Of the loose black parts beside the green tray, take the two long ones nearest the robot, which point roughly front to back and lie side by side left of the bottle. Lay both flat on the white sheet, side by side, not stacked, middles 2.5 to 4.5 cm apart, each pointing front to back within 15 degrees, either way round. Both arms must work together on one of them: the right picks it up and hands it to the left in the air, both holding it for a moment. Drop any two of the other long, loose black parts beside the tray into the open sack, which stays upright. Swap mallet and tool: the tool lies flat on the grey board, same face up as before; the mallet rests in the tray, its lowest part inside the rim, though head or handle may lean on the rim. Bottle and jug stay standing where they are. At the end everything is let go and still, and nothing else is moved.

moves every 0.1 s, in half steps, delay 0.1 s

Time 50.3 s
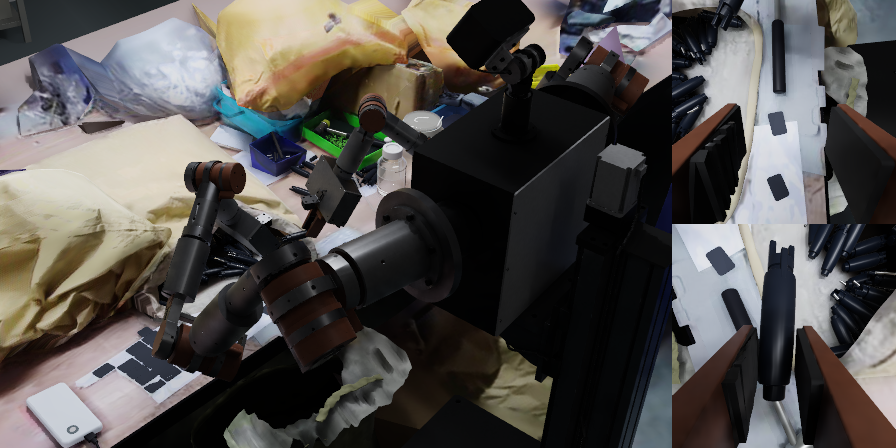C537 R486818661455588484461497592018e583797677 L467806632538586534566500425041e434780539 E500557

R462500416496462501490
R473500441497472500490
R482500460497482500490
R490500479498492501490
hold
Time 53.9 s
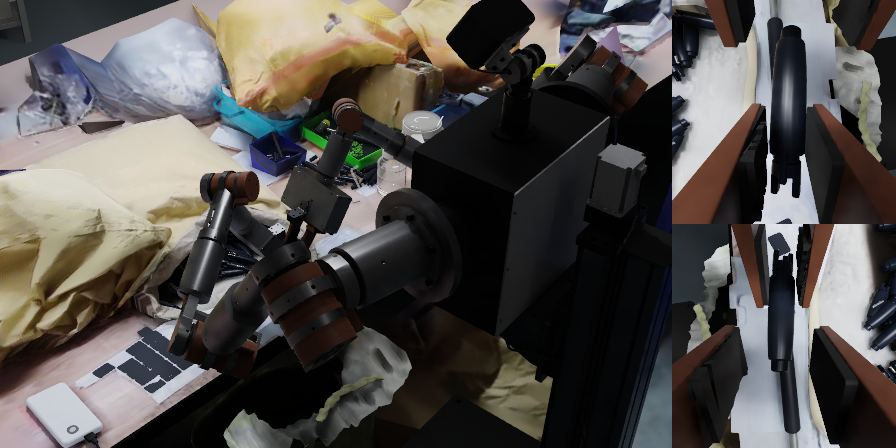C537 R481812647460586470440500580036e575791675 L472818639538586533566501425018e440783542 E500557

R518496616501552502500 L454506468500454500490
R517502622501556502500 L441506461500442500490
R519506623502556499500 L444512459500440500490
R518508622500556500500 L446516459500438500490
R516508618500552500500 L455520462499438498490
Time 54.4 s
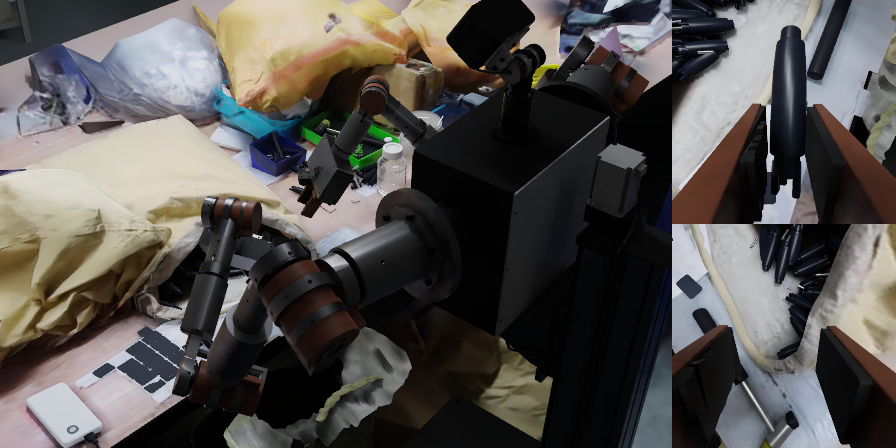C537 R485810679450586494487499599041e582795680 L459820631517586547594501465018e443793528 E500557

R518512622500550500500 L457522463499438498490
R518514622500548500500 L464526465500438500490
R519516618499544498500 L466528466500438500490
R519518618500540500500 L466528466502440499490
R519522618500538500500 L469530466502440499490
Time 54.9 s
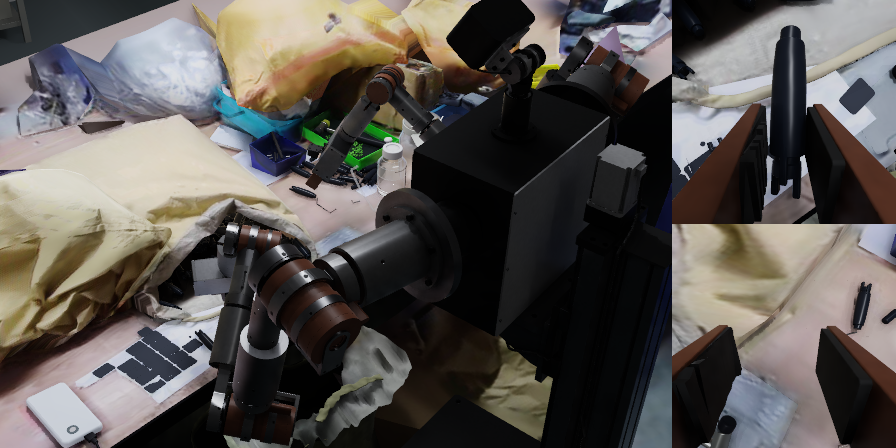C537 R490814712452586516532500595041e585796684 L447826621487586548597501525018e457803520 E500557

R521526619500536500500 L474534467500444500490
R519524618500536500500 L480534470500452500490
R520524615499536498500 L495536478499474498490
R519522618500534500500 L505538485499492498490
R518522616500534500500 L503522492
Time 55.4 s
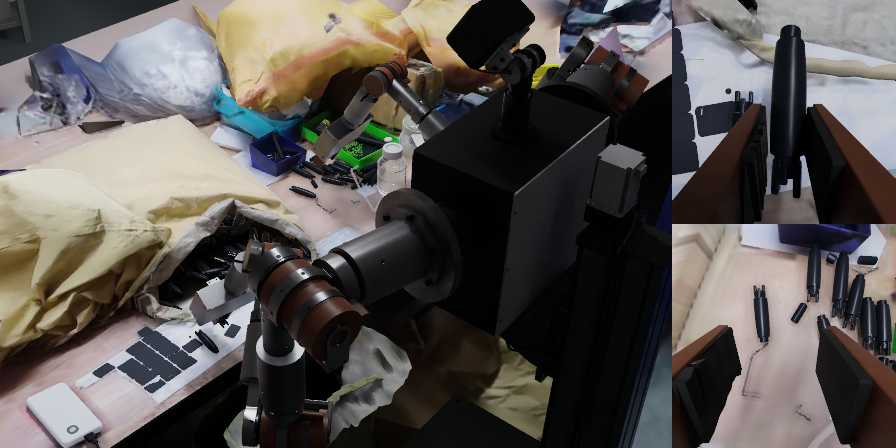C537 R496821744461586531562500578041e585794690 L442834614469586540580500560018e470808517 E500557

R518524616500534500500 L502506496
R508528593500526500500
R502534570500518500500 Le485498497
R494538545500508500500 Le483498496
R488538526
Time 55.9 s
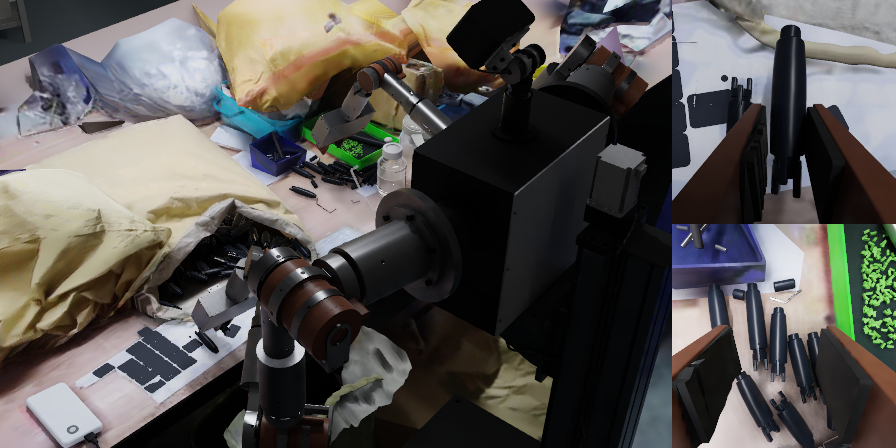C537 R498829768469586540579500561041e581789696 L442837613469587539579500561018e470808515 E500557

R489536518
R490532513
R494518508
R498504501
hold
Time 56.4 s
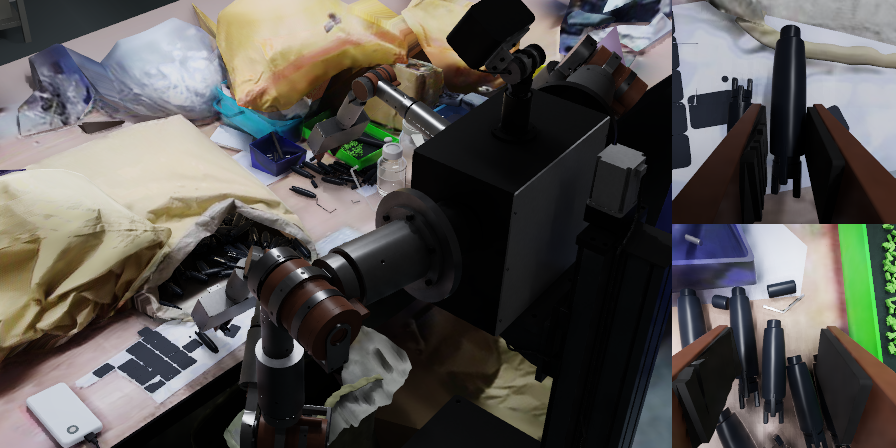C537 R496836772469586540579500561041e579787698 L442837613469587539579500561018e469808515 E500557

hold
hold
R492514509500500500480 L505516496
R484528519500500500480 L508530491
R486528517499500498495 L505532490
R490522513 L503528495
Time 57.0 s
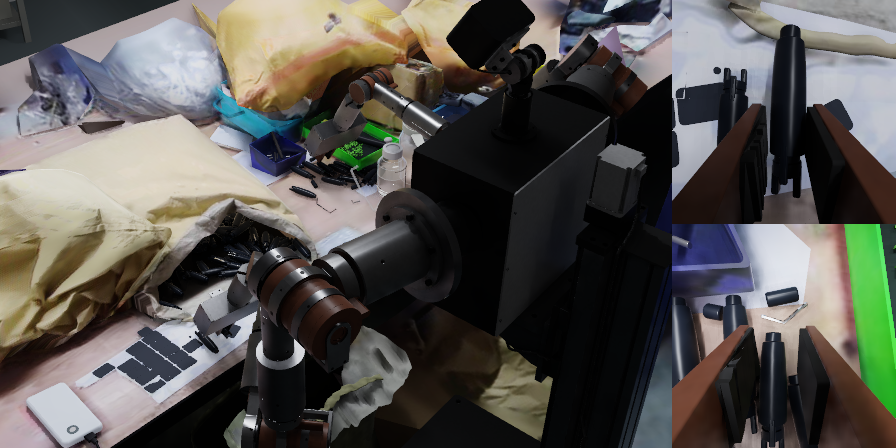C537 R494840775469586540579500561021e578785699 L443840612469586540579500561018e470808513 E500557

R492518509 L502522496
R494518508 L500518497
R495514507 L500508500
R495514507
R497510505
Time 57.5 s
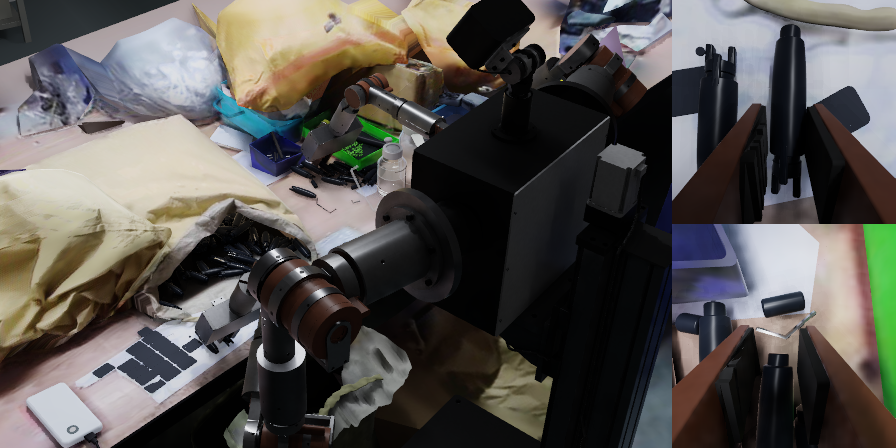C537 R491845777469587540579500561021e575782701 L443844612470586540579500561018e471809510 E500557

hold
R500500500500500500479 L499500498500500500514
R500500500500500500479 L500500500500500500509
R500500500500502500484
R500500500500500500484
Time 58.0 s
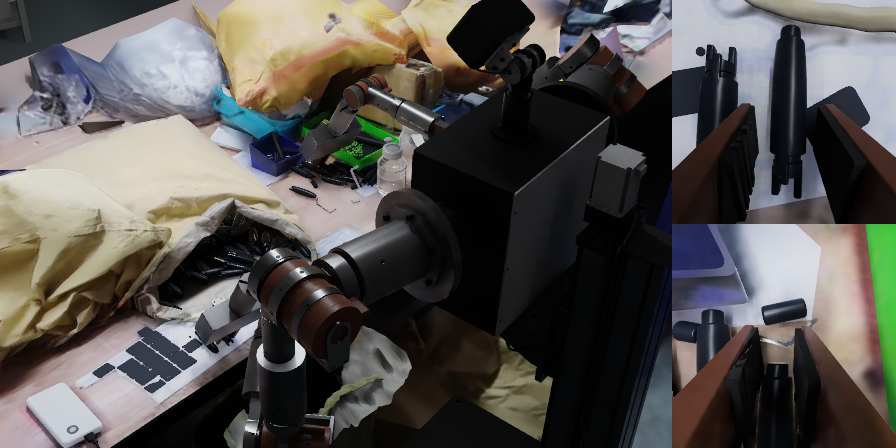C537 R491845778469586540579500561017e575781701 L443844612469586540579500561027e471809511 E500557

R500500500500500500484
hold
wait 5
R502470499 L495478507
R502440496 L488456513
R498422467503492500490 L473432523501500502540
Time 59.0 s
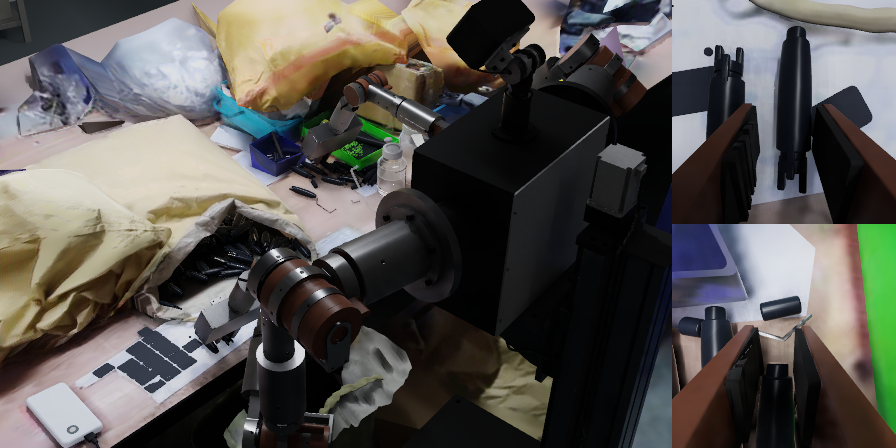C537 R492842777470587540580500561017e575782700 L442842612469587539579501561027e469808512 E500557

R498410439501482502490 L462416530501500502540
R493434411501470502490 L451424513502500499525
R491466384500460500490 L441438493502500499506
R490472377500458500490 L440446485
R488474376500458500490 L442452481
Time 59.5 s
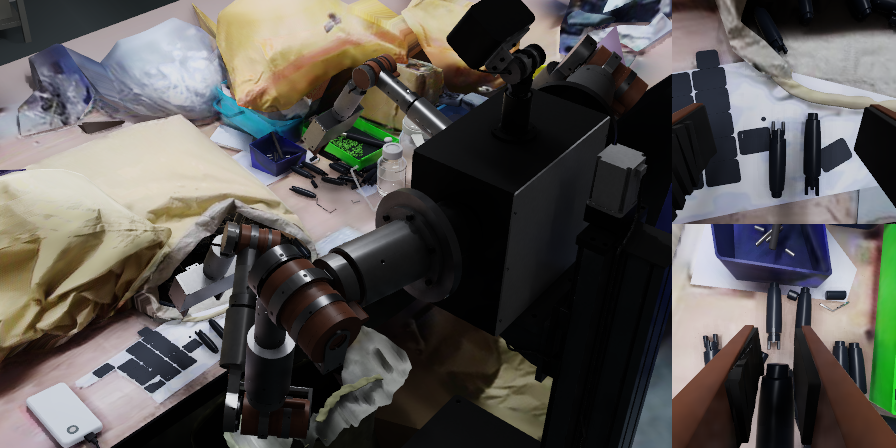C537 R490824756460586532562500579016e581788696 L431824614470587539579500561072e461804522 E500557

R488476376501458502490 L457464487
R488474373500458500490 L468474490
R488476373500458500490 L485488495
R488476379500458500490 L494496500
R488482376500460500490
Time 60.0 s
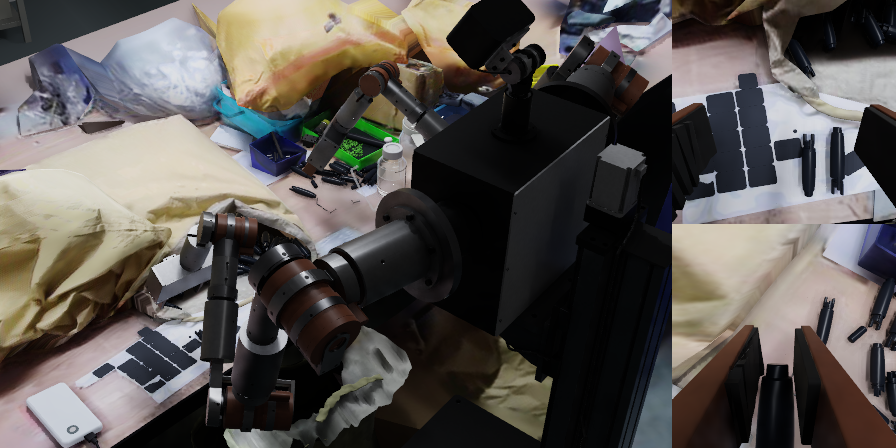C537 R486817722451586514526499597016e584793690 L422817612469587540579500561072e455801522 E500557

R486484373501460502490
R487492369500462500490
R488498373500464500490
R486506370500466500490
R486512370500468500490 Le511504504
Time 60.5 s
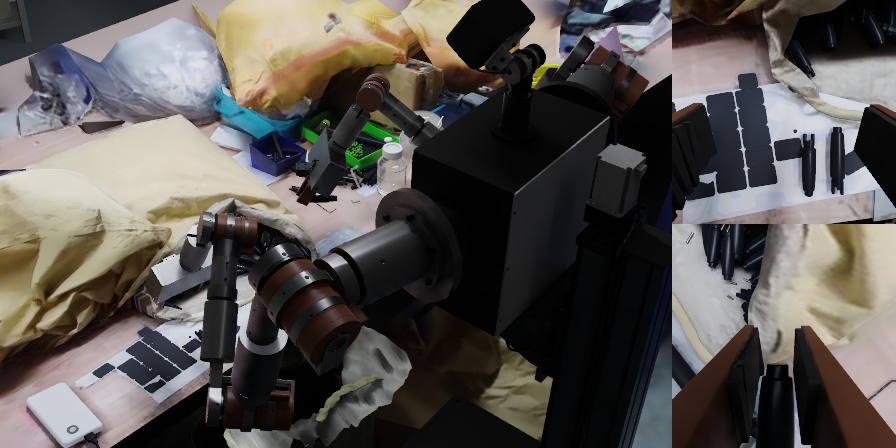C537 R483815687450586496490499600016e583795682 L422817612469587540579500561072e455801522 E500557

R487516374500468500490 Le514504504
R487518374500468500490
R489518370500468500490
R488516373500470500490
R487518369500470500490
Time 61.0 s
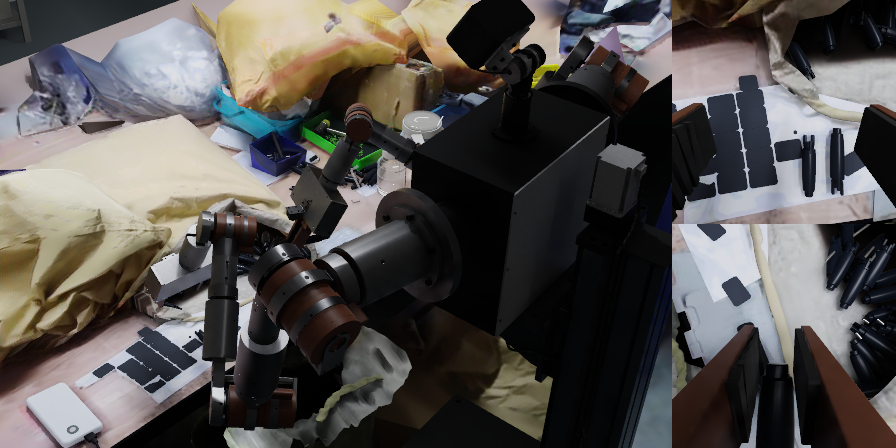C537 R479819652454587481461499592016e579795671 L422816612469586540579500561072e456801523 E500557

R488518373499470498490
R488518373499468498490
R487518374500470500490
R483542382500476500490e477482473
R481564395500482500490e480484477
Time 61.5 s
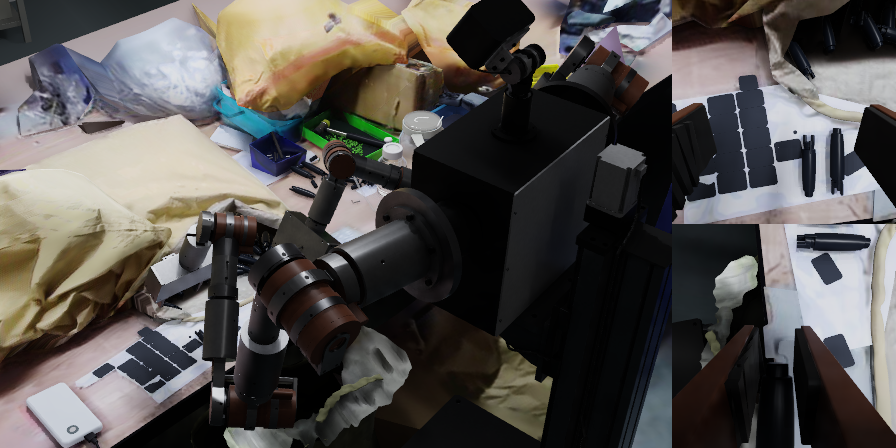C537 R475826618461587469437500578016e574792658 L422816612469586540579500561072e456801523 E500557

R483576425500492500490
R484580448
R489560462 Le511504504
R495540473e487488503 Le514504504
R498520489e489492515
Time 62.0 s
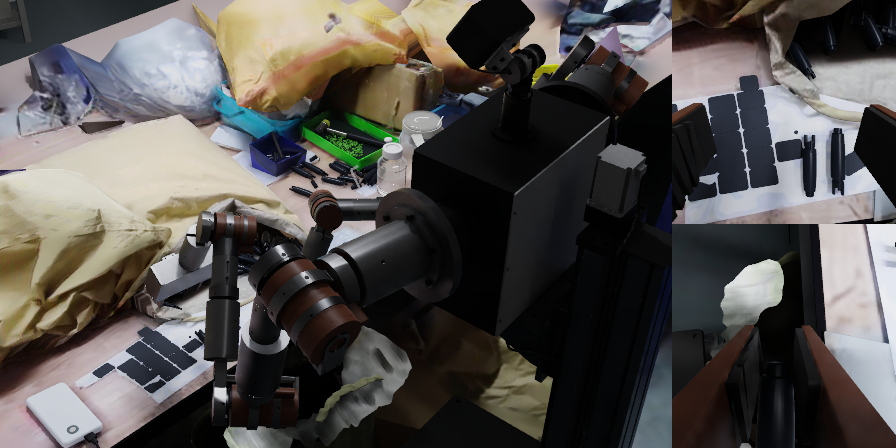C537 R471844601463586466433500574016e571790652 L422816612469586540579500561072e457801523 E500557

R498504501
hold
hold
hold
R500500500500500500524
R500500500500500500524
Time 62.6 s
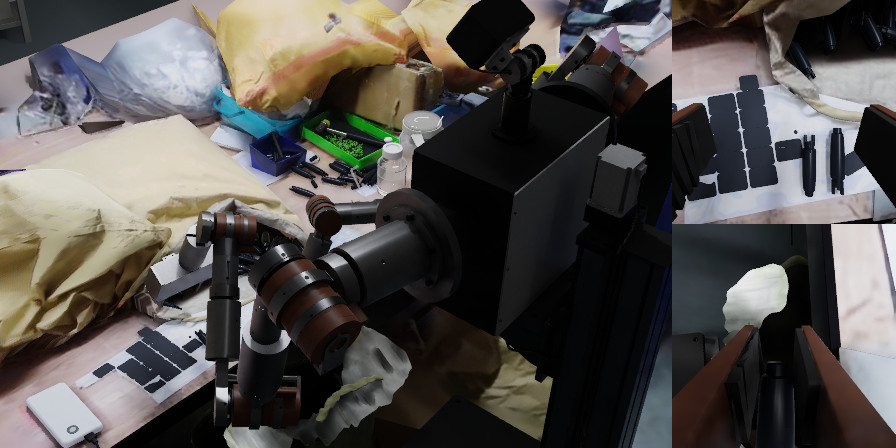C537 R470845600462586466433500574021e570789653 L422816612469586540579500561072e457802524 E500557

R500500500500500500515
hold
hold
hold
hold
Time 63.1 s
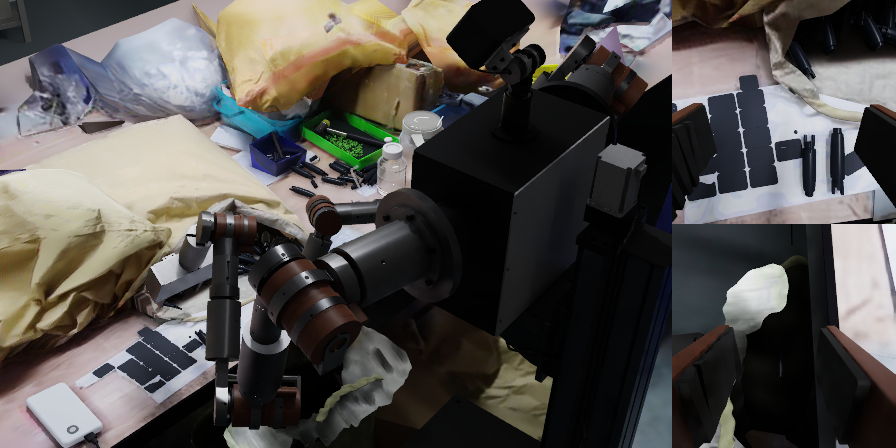C537 R470845600462586466433500574040e570789653 L422816612469586540579500561072e457802524 E500557

hold
R506476513
R509450526
R512422548
R516406562501504502500e493492566
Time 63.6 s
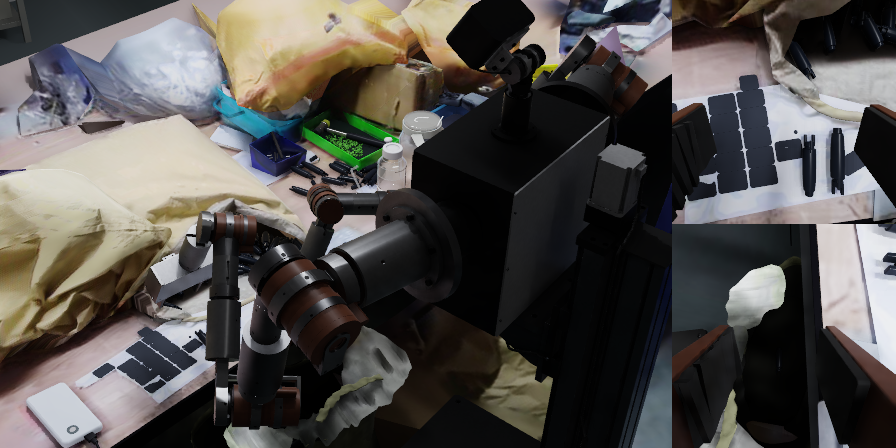C537 R472837604463586466432500574040e570789657 L422816611469586540579500561072e457802524 E500557

R519422589501518502500e508500577
R521446611501530502500
R526462620500538500500
R526472623500540500500
R526478620501540502500
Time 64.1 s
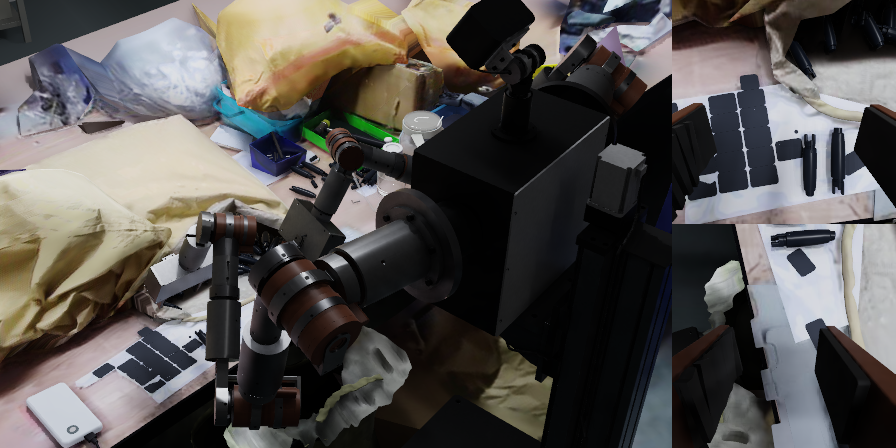C537 R478820630455586476452500588040e575791673 L422816611469586540579500561072e457802523 E500557

R527476624503540500500
R527478621500540500500
R527478624500540500500
R527486624500538500500
R525490625501536502500
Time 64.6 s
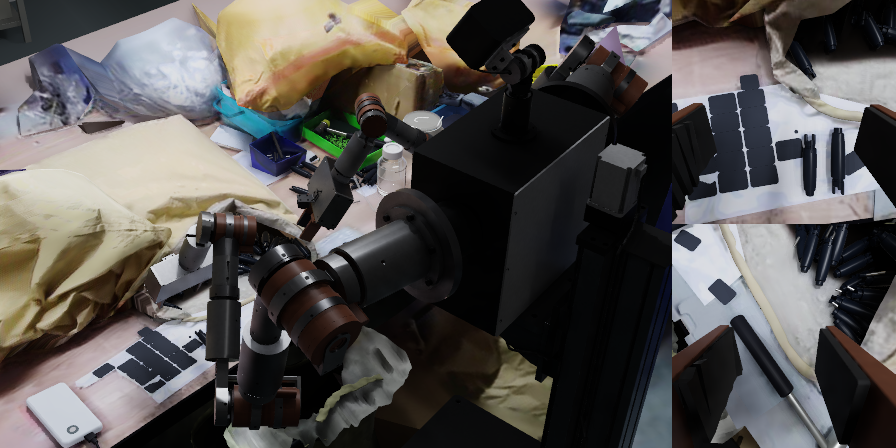C537 R485814663450586494488500599040e583794685 L422816611469586540579500561072e457802523 E500557

R527500624500534500500
R527504627500532500500
R527510624502528499500
R528516626502528499500
R527520624500528500500
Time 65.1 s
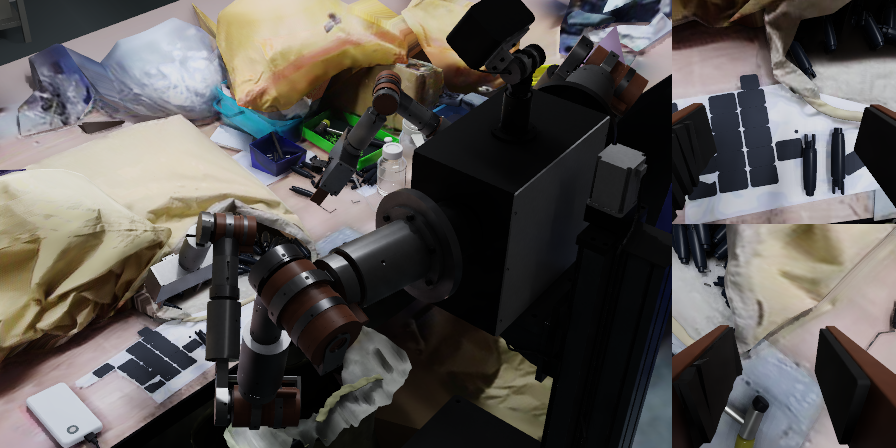C537 R492814697450586510518499598040e592794696 L422816611469586540579500561072e457802523 E500557

R527522624500526500500
R528522626500524500500
R528520626500526500500
R527520621499526498500
R528520623499526498500
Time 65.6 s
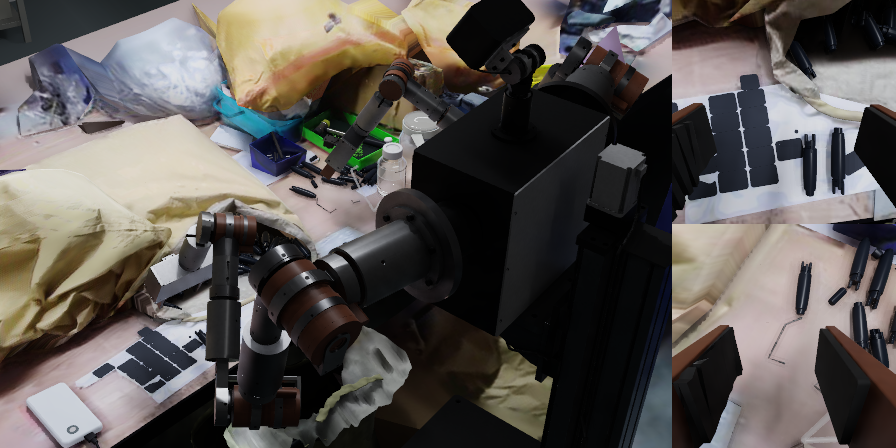C537 R499819730454586521542500591040e600793704 L422816611469586540579500561072e458802523 E500557

R527520621500524500500
R526520620500524500500
R519526602502520499500
R506532584500516500500
R493538551500508500500
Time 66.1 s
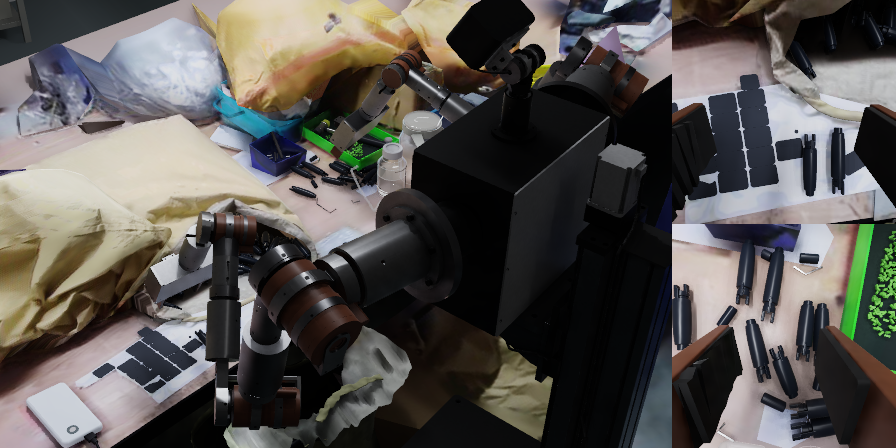C537 R506826761460586531560499580040e602790710 L422816611469586540579500561072e457802523 E500557

R484540524
R485538513
R486534512
R491518505e487502490
R497504500e491502492
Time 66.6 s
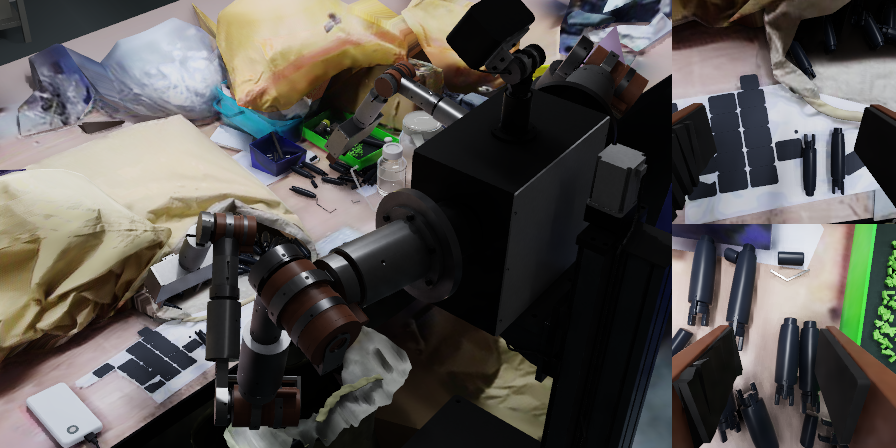C537 R502835768461586532562499579040e599789710 L422816611469586540579500561072e457802523 E500557

hold
hold
hold
R499516508500508500460
R497532518500518500460
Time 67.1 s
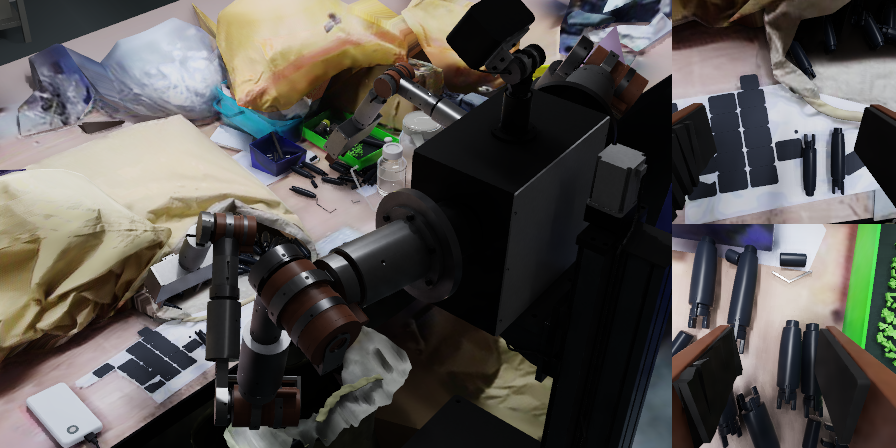C537 R502836768461586533563499578029e598790709 L422816611469586540579500561072e457802523 E500557

R498530510500512500481
R498524501
R500514500
hold
hold
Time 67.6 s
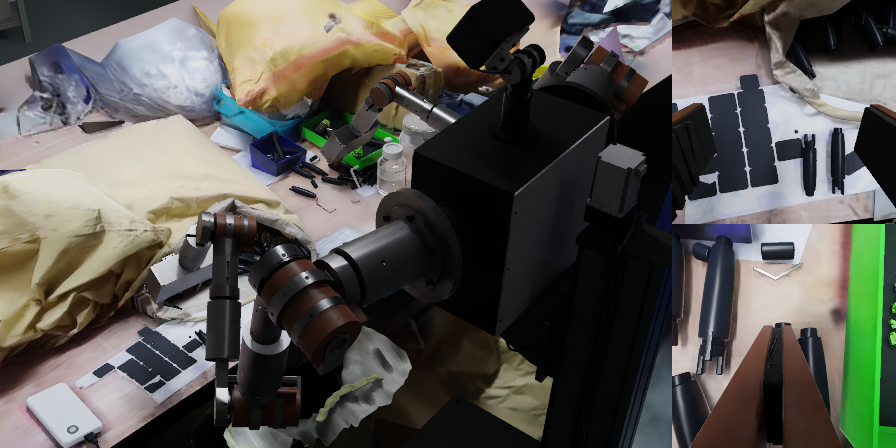C537 R501841771463586536568499573000e595790707 L422816611469586540579500561072e457802523 E500557

hold
R492502491
R483502480
R484490482
R490478488
R503472495500500500540
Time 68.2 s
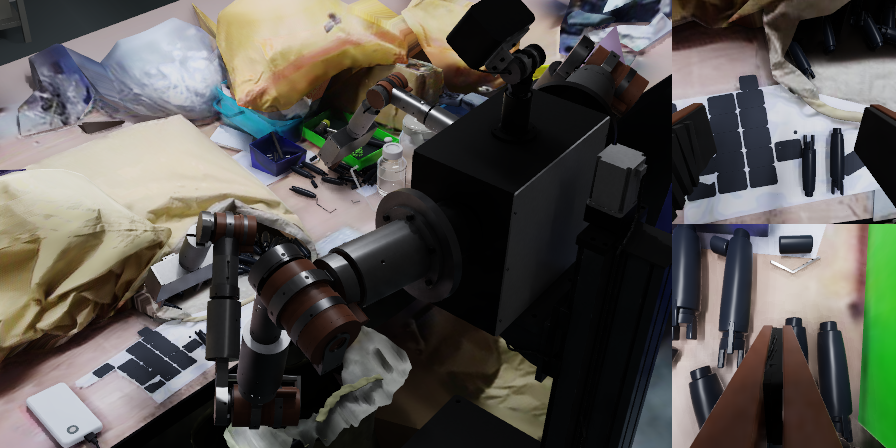C537 R500841767463586535568499573000e594790705 L422816612469586540579500561072e457802524 E500557

R516470494500500500540
R516480497500500500524
R511490501
R504504505
R495514507
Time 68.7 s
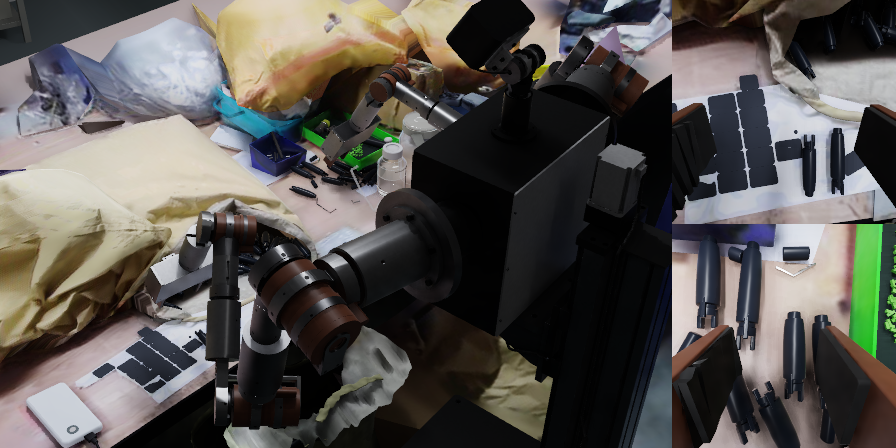C537 R502836766463586535568499574040e596791706 L422816611469586540579500561072e457802524 E500557

R495512504
hold
hold
hold
R492510509500502500481
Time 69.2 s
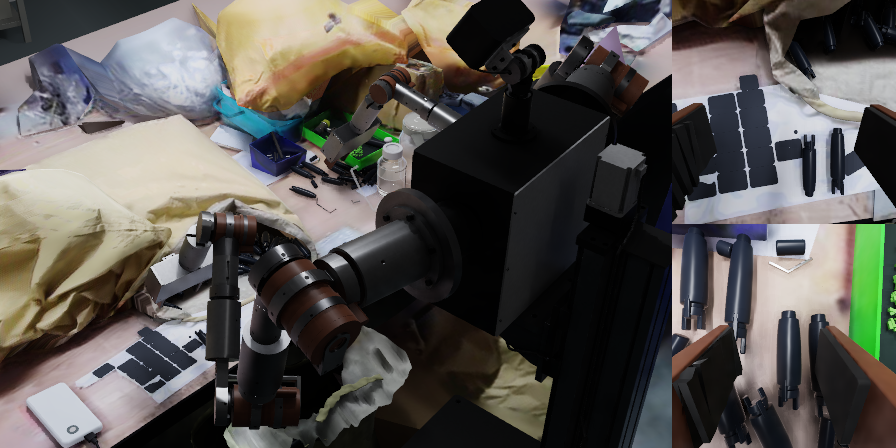C537 R502838767464586535568499573040e595790706 L422816611469586540579500561072e457802524 E500557

R485520516500502500481
R486520512500502500495
R492516506
R494516505
R494516505
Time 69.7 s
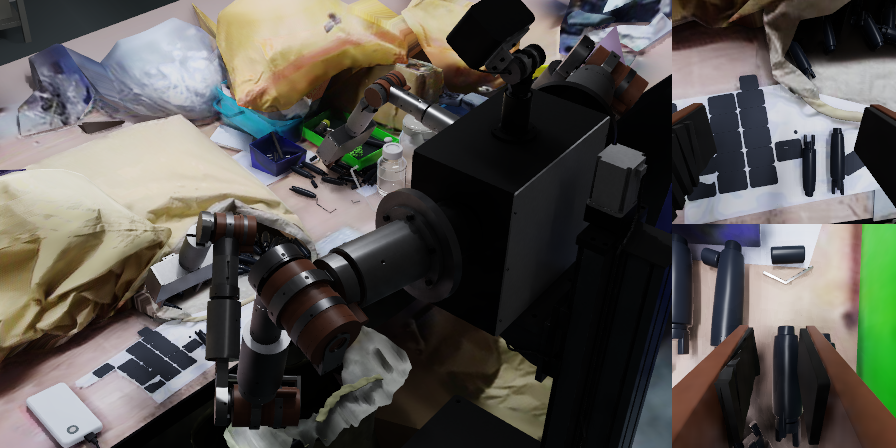C537 R499841770463586536569499572021e592789706 L422816612469586540579500561072e457802524 E500557

R494516505
R495516504
R498512501
hold
R500500500500500500479
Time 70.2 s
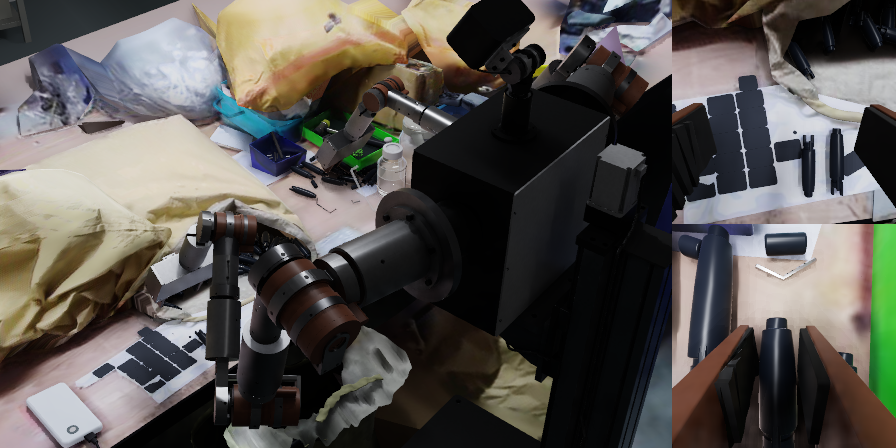C537 R498845771464586536569499572021e591788706 L422816612469586540579500561072e457802524 E500557

R500500500500500500479
R500500500500500500483
R500500500500500500483
R500500500500500500483
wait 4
R499472498
R500442497
R501420470500492500490
